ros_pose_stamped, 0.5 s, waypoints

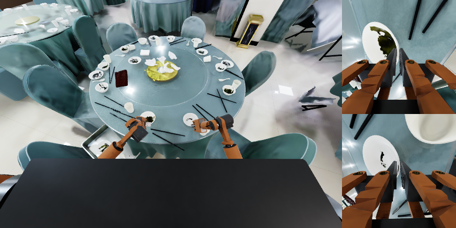R 449 -171 51, 44 10 -89, -87 -19 -45, 7. L 449 174 70, 44 -1 -90, -90 3 -44, 6. Base. Camera 58 -1 823, 54 -1 -84, 0 -100 1
right_pose: {position: {x: 0.4489, y: -0.1707, z: 0.0506}, orientation: {x: -0.758, y: 0.610, z: -0.145, w: 0.181}}
right_gripper: {position: 0.0067}
left_pose: {position: {x: 0.4487, y: 0.1741, z: 0.0696}, orientation: {x: -0.678, y: 0.699, z: -0.161, w: 0.161}}
left_gripper: {position: 0.0058}
base: {forward: 0.0000, left: 0.0000, turn_left: 0.000}

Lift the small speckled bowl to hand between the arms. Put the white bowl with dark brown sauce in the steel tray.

right_pose: {position: {x: 0.4490, y: -0.1748, z: 0.0844}, orientation: {x: -0.758, y: 0.610, z: -0.148, w: 0.178}}
right_gripper: {position: 0.0000}
left_pose: {position: {x: 0.4487, y: 0.1739, z: 0.0695}, orientation: {x: -0.678, y: 0.699, z: -0.161, w: 0.161}}
left_gripper: {position: 0.0000}
